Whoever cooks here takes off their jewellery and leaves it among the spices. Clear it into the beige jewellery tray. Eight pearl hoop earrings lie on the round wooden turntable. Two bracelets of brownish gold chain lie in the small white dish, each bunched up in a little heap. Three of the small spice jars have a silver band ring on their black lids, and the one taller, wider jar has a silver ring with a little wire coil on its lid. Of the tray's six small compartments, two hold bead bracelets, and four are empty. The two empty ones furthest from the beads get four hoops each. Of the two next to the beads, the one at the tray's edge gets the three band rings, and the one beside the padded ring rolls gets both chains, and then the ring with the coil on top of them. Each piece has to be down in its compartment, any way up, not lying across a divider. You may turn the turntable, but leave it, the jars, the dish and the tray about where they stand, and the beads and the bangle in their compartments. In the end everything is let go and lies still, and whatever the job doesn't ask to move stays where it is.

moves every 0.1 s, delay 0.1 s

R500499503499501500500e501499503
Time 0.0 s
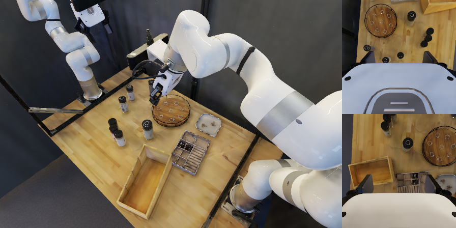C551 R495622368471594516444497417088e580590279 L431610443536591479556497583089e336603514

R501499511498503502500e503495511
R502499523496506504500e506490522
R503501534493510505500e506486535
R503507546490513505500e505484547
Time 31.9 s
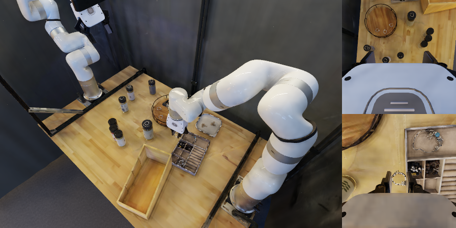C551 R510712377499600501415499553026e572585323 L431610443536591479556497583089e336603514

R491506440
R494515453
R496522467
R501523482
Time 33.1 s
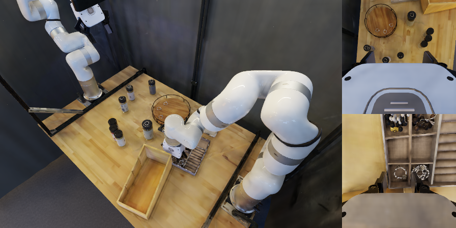C551 R507723359500600500414500551044e571585321 L431610443536591479556497583089e336603514

hold
R500488501
R501475503
R500468525
R502469544501499501500
R501481561
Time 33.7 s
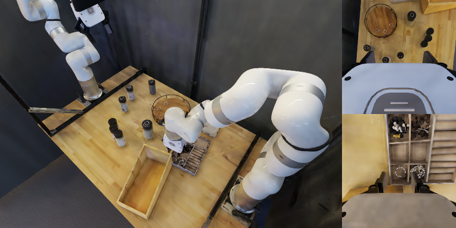C551 R509712367501600500413501550044e573584321 L431610443536591479556497583089e336603514

R498492567501500501500
R495501568500499500500
R489502567
R481504565500499500500
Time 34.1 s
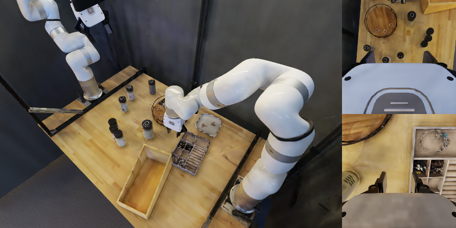C551 R506710394500600500412500548044e566588331 L431610443536591479556497583089e336603514

R476505564
R470509559501499500500
R468512555501498500500
R471517542
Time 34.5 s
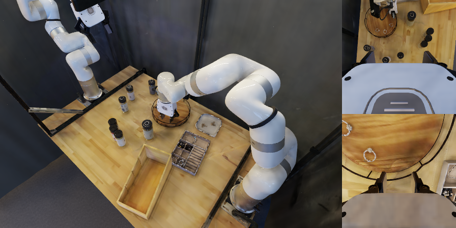C551 R495713418500600500411500545044e555598344 L431610443536591479556497583089e336603514

R475519533
R485519518
R492517509
R498510503
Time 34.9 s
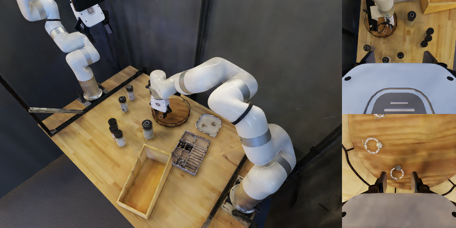C551 R488721427500600501411500545044e548608353 L431610443536591479556497583089e336603514

R499504501
hold
hold
hold
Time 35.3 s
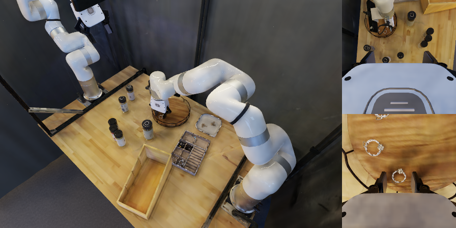C551 R488722427500600501411500545044e547609353 L431610443536591479556497583089e336603514

hold
R500501500
R500502500
R500503500
R500503500
R500503500
R500502500
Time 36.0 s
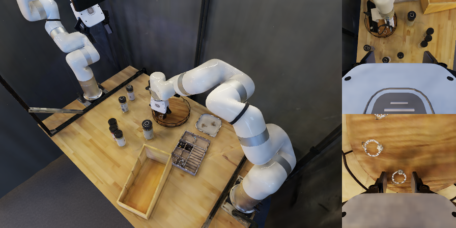C551 R488723427500600501411500545044e547609354 L431610443536591479556497583089e336603514

R500501500500499500474
R500501500500499500474
R500501500500500500482
R500501500500500500494
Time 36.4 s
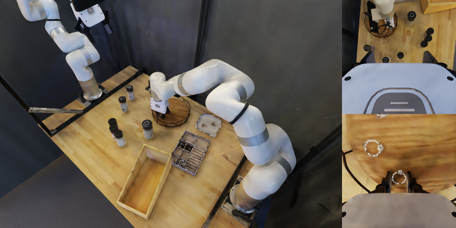C551 R488723427500600501410499545022e547610354 L431610443536591479556497583089e336603514

hold
hold
R501501499
R500500500
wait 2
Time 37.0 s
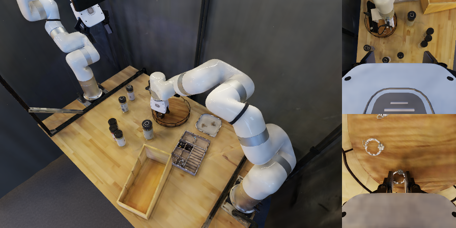C551 R488723427500600501410499544020e547610354 L431610443536591479556497583089e336603514

hold
hold
R500499500500500500525
R500499500500500500525
R500496500500500500518
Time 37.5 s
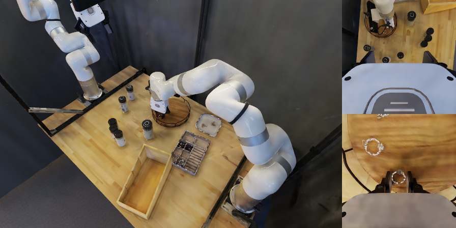C551 R488723427500600500410500544042e547609354 L431610443536591479556497583089e336603514

R500492500
R499493501
R499497501
hold
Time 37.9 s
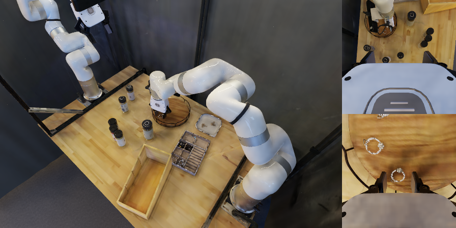C551 R488721427500600500410500544044e548609353 L431610443536591479556497583089e336603514

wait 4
R499500501
R499501501
R499502500
R499503500
R499503500
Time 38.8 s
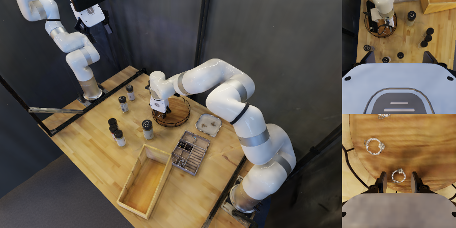C551 R488722427500600500410500544044e547609354 L431610443536591479556497583089e336603514

R499504500
R499503499
R500503499
R500502499
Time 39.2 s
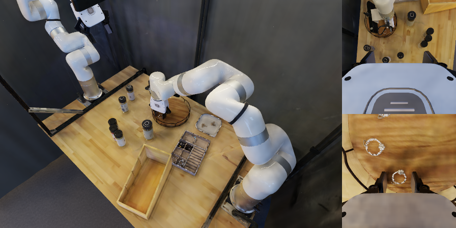C551 R488723427500600501410499544044e547610354 L431610443536591479556497583089e336603514

R500502499
R500503499
R500503500
R500503499
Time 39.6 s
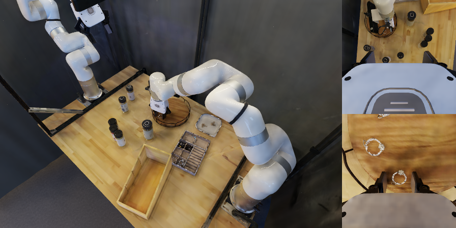C551 R488724427500600501410500544044e547610354 L431610443536591479556497583089e336603514

R500502499
R500502500
R500503499
R500500500
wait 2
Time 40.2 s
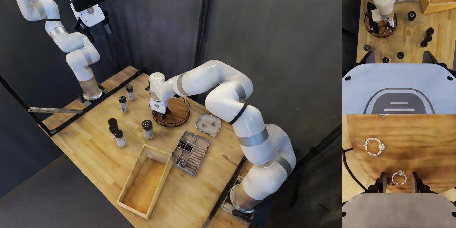C551 R487724427500600501410500544044e547610354 L431610443536591479556497583089e336603514

hold
R500499500
R500498500
R499498501500500500474
R499499501501500500474
R500500500501500500482
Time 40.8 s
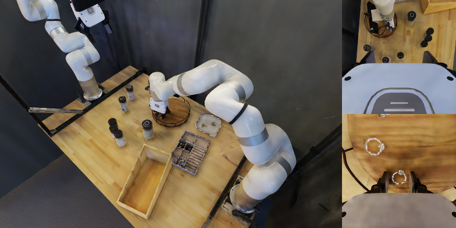C551 R487723428500600501410499544026e547610354 L431610443536591479556497583089e336603514

R501501499500500500494
R501500499499500500494
R500500500500500500494
R500500500500500500504
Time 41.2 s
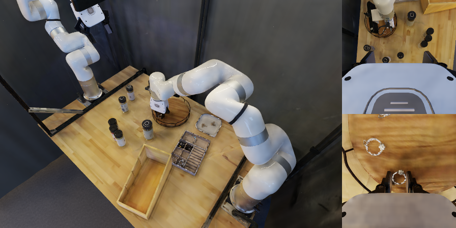C551 R487723428500600501410499544026e547610354 L431610443536591479556497583089e336603514

R500500499
hold
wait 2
R501488499
R502476498
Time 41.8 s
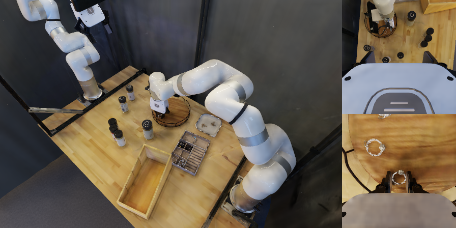C551 R488722427501600500410501544026e548608352 L431610443536591479556497583089e336603514

R513469484
R526471467
R534484451500501500500
R535495444
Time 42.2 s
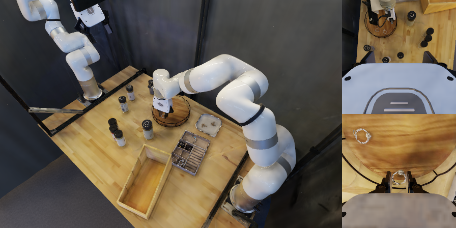C551 R498712413499600501411499545026e557596342 L431610443536591479556497583089e336603514

R532504436
R527505435499501500500
R519505432
R514504432
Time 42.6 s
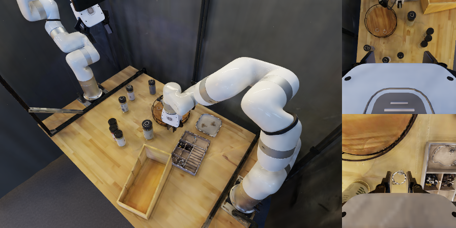C551 R507714390499600501412499547026e566588330 L431610443536591479556497583089e336603514

R506504433500500500490
R502505435500500500504
R498510447
R497514459
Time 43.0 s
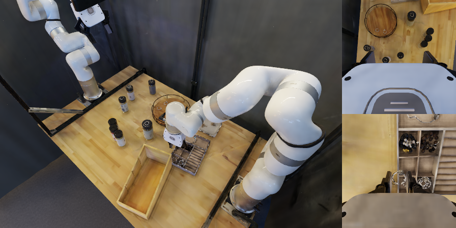C551 R508717365499600501412498548026e572584321 L431610443536591479556497583089e336603514

R498517477499499499490
R500518490
R501511498500500500520
R501504499500500500520
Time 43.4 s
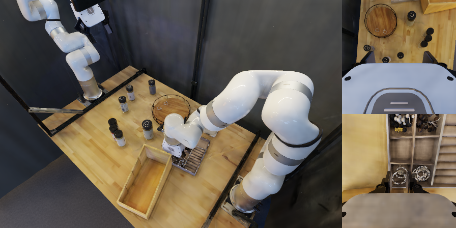C551 R507723359499600500412499547035e570585322 L431610443536591479556497583089e336603514

R500500500500500500515
hold
hold
hold
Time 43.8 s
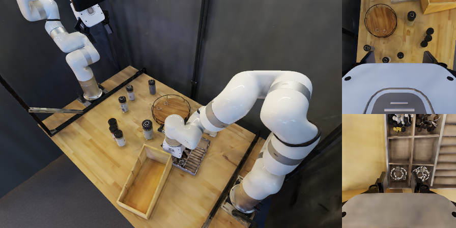C551 R507723359499600500412499547043e571585321 L431610443536591479556497583089e336603514

R499487503
R499475506
R493473533501498501500
R492479554501495501500
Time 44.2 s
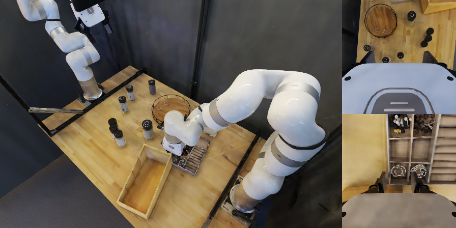C551 R507716364500600500410500544043e572585322 L431610443536591479556497583089e336603514

R491489568501494501500
R491496571500492500500
R492500572500491500500
R491500573501490501500
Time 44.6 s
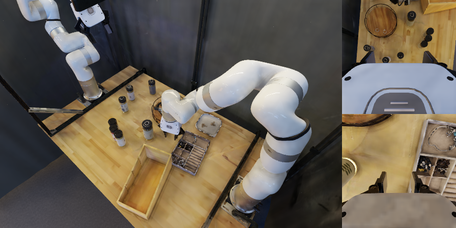C551 R503712395499600500404499529043e564590333 L431610443536591479556497583089e336603514

R492500572500489500500
R492500572500489500500
R491500573501489500500
R491501572501490500500
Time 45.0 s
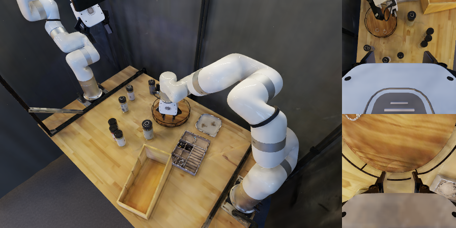C551 R500712421500600500401500513043e557599346 L431610443536591479556497583089e336603514

R490505570500491501500
R490508569500492501500
R492514557501494500500
R493518546501496500500
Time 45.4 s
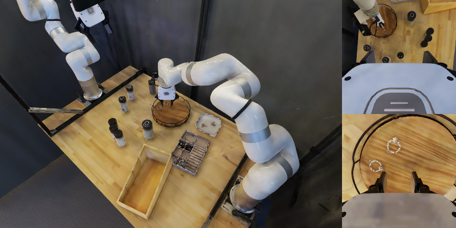C551 R497715447500600500400500500043e552614361 L431610443536591479556497583089e336603514

R496520526
R498519514
R499511504
R500504502
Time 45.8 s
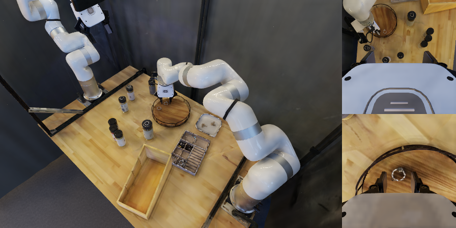C551 R495722454500600500400500499043e549625367 L431610443536591479556497583089e336603514

hold
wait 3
R500501500
R500502500
R500503500
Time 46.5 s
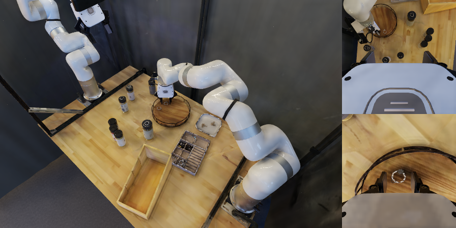C551 R495722455500600500400500499043e549625368 L431610443536591479556497583089e336603514

R500503500
R500503500
R500503500
R500503500500500500475
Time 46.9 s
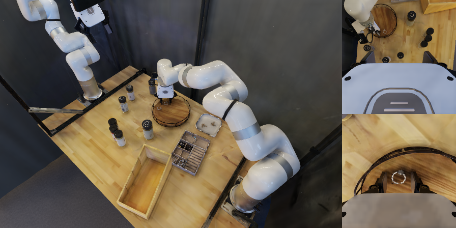C551 R495723455500600500400500499040e549626368 L431610443536591479556497583089e336603514

R500501500500500500475
R500500500500500500482
R500500500500500500494
R500500500500500500494
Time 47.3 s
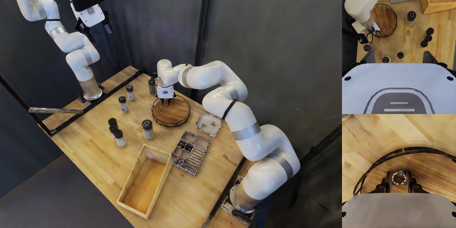C551 R495723455500600500400500499026e550623367 L431610443536591479556497583089e336603514

R500500500500500500494
R501492490500500500504
R503484480
R504481458500503500500
R506484440500505500500
R509488429499507500500
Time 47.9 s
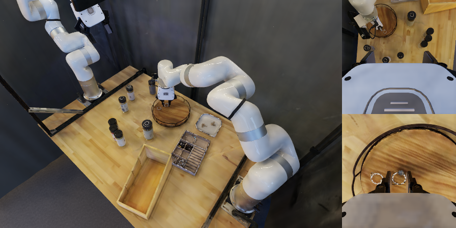C551 R497717436499600501400499505026e553609356 L431610443536591479556497583089e336603514

R511488429499509500500
R512489429499510499500
R510489429500511499500
R510490430500511500490
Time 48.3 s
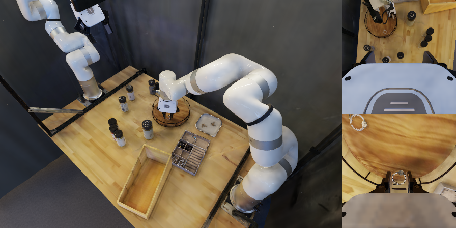C551 R500713411499600501402499520026e559595341 L431610443536591479556497583089e336603514

R510490430499511500490
R511493430499511500504
R509496429500511500500
R510504431500509500490
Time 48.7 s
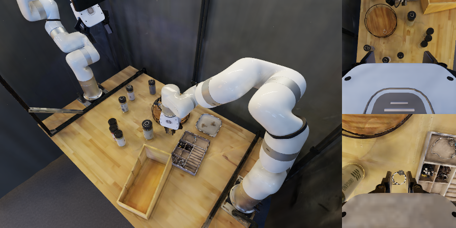C551 R504710379499600500409499541026e569586325 L431610443536591479556497583089e336603514

R509510433500507500490
R508520448500505499504
R505527461500502499500
R505526478499501499490
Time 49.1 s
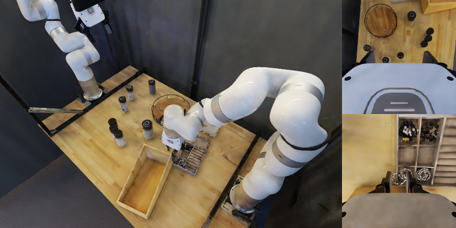C551 R507718361499600501412498547026e573584320 L431610443536591479556497583089e336603514

R504522489
R502512497500500500520
R502505498499500499520
R500501500500500499515
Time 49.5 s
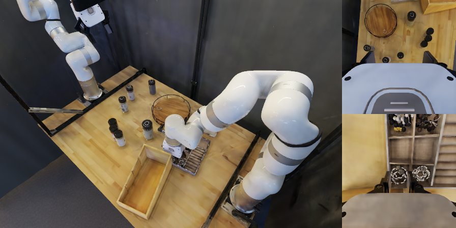C551 R508723359499600500412500547041e570585322 L431610443536591479556497583089e336603514

hold
hold
hold
hold
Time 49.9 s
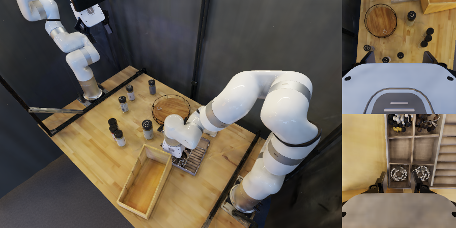C551 R508722359500600500412500547044e571585321 L431610443536591479556497583089e336603514

R501488503
R501476507
R499469530500493502500
R501469550500485502500
R500479564501481501500
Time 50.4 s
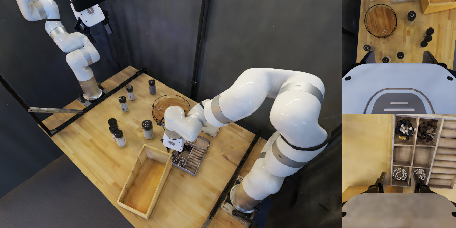C551 R509712369500600499406500535044e573584321 L431610443536591479556497583089e336603514

R497489568501477501500
R495500568500473500500
R491504568501471500500
R486508566501469500500
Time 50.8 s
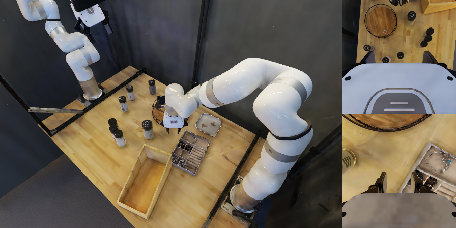C551 R505711400499600500401499486044e565590334 L431610443536591479556497583089e336603514

R484510565500468500500
R478511563500470500500
R474510562500471500500
R470510559500473501500
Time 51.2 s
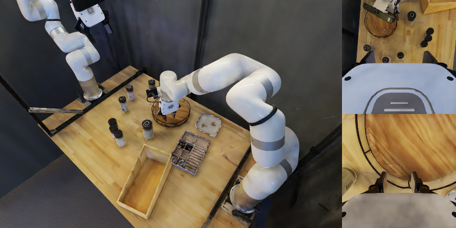C551 R497714425500600499419499442044e556602350 L431610443536591479556497583089e336603514

R468510557501476501500
R472512546501483500500
R475513536500490501500
R484514523500495501500
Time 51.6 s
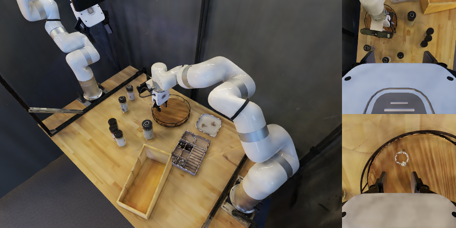C551 R487718441500600499434499425044e550615361 L431610443536591479556497583089e336603514

R490514514
R496508505
R499503501
hold
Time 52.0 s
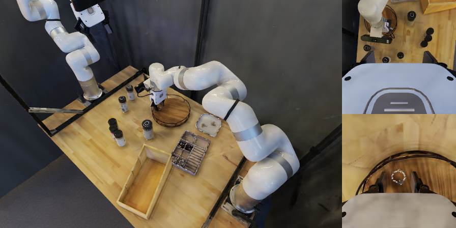C551 R485722444499600499434499424044e548622365 L431610443536591479556497583089e336603514

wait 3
R499501500
R499502500
R499503500
R500503500
R500503500
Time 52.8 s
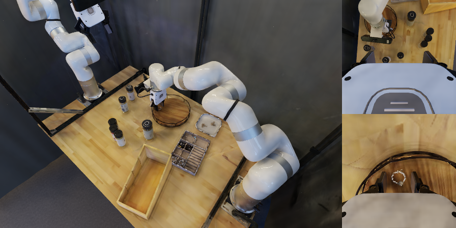C551 R484722444499600500435499424044e547623365 L431610443536591479556497583089e336603514

R500503500
R500503500500500499475
R500502500500500499475
R500500501500500500482
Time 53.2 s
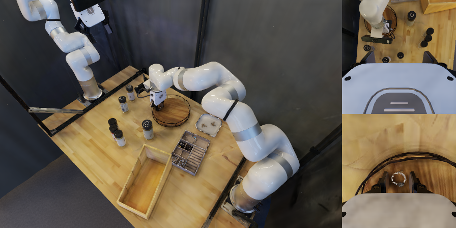C551 R484723444500600500435500424026e547623365 L431610443536591479556497583089e336603514

R501500501500501500494
R501500501500501500494
R500500500500500500493
hold
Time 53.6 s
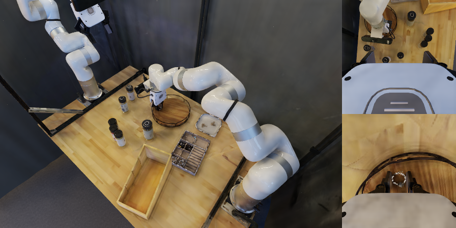C551 R485723444500600499434500425026e548620363 L431610443536591479556497583089e336603514

R500500500500500500504
R504490495
R508480489500500500490
R518476471500508501490
R528479454500515500504
R534487442499521499500
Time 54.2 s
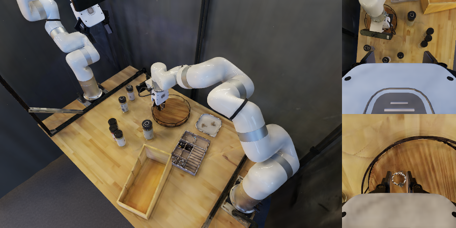C551 R491716434499600500426499433026e552610357 L431610443536591479556497583089e336603514

R532492439500525500490
R530497435499528499490
R527498434499531499504
R521499434500532499500
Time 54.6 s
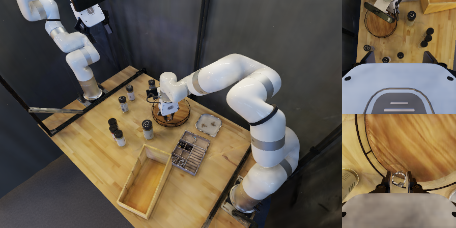C551 R502713409499600500404499472026e561594340 L431610443536591479556497583089e336603514

R518499433499532499500
R513499432499530500490
R509499432500529500490
R504501433500526500504
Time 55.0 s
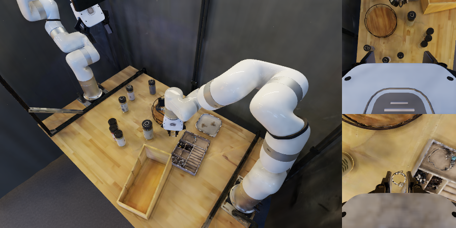C551 R508713382499600500402499522026e569586326 L431610443536591479556497583089e336603514

R501503436500523500500
R499512450499515500500
R498520463500508500500
R500522480500504499490
